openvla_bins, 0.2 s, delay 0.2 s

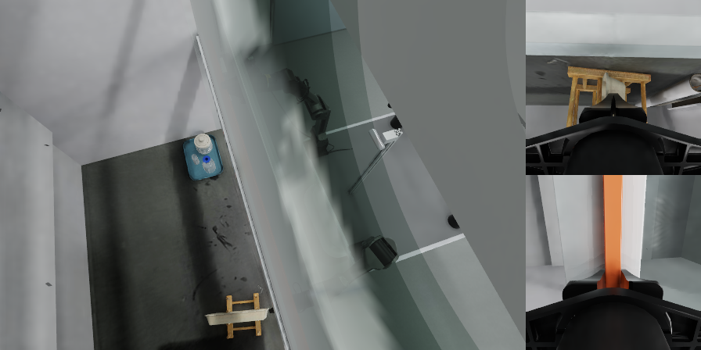R -122 -281 946, -93 20 -30, 19 -44 -88, 18. L 39 525 1140, -77 46 45, 31 88 -36, 0. Camera 1325, 0 -39 -92

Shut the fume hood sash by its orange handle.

128 128 128 128 128 128 39 128 128 128 128 128 128 0
